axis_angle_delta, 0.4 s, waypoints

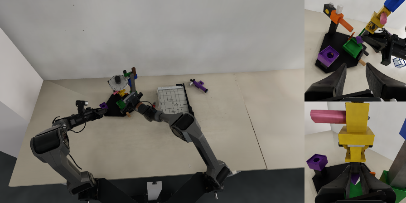R 471 135 82, 69 67 -27, 71 -71 3, 15. L 378 252 106, 59 -63 -51, -40 -78 49, 35. Camera -130 5 992, 53 -3 -85, -6 -100 0

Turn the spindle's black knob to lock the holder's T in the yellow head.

right position: -0.1 0.0 0.5; rotation: -0.47 0.60 -0.65 0.3; gripper: 0.0
left position: 0.0 0.1 0.0; rotation: -0.04 -0.98 -0.22 0.4; gripper: 3.6
